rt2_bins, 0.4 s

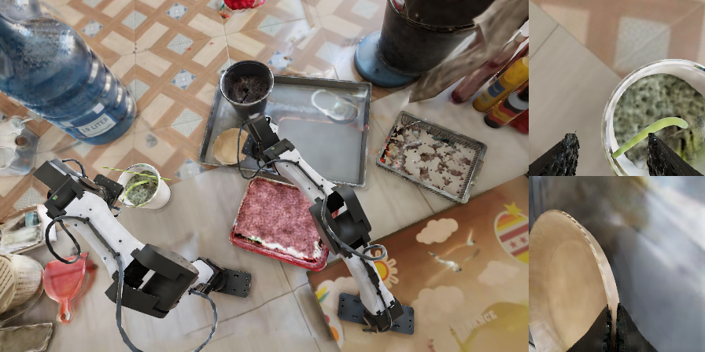R 428 215 46, 34 54 -77, -4 -81 -58, 4. L 159 539 186, 21 36 -91, 95 -28 10, 44. Camera 51 19 891, 32 14 -94, 19 -98 -9

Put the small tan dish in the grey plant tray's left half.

0 129 130 119 128 128 128 255 128 128 128 128 128 128 137
